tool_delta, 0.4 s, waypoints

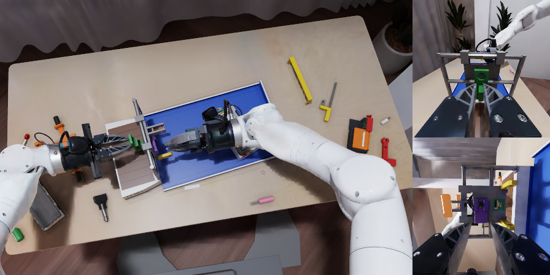R -88 857 258, -98 1 -18, 1 100 0, 38. L -208 863 268, 93 24 29, 30 -2 -95, 10. Camera 999, 0 95 32, 100 0 0

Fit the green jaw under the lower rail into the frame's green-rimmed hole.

R500500500500500500499 L501502510499501499490
